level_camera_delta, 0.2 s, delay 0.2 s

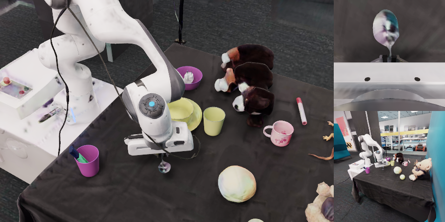R -14 922 793, 9 97 24, -99 10 -3, 8. Camera 982, 0 68 73, 100 0 0

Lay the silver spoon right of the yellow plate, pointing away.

R492506587503418492492
